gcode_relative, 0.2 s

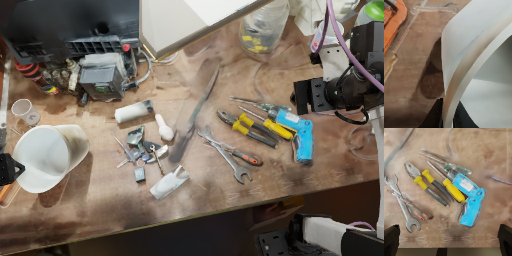R 275 -358 306, 48 0 -88, -2 -100 -1, 90. L 290 355 171, 35 -25 -90, -4 -97 25, 8. Camera -18 -19 857, 44 -9 -90, -20 -98 0

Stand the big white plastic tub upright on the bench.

T2 G91 G1 X-2.4 Y0.4 Z-4.7 A-1.6 B5.6 C4.2 S0.0
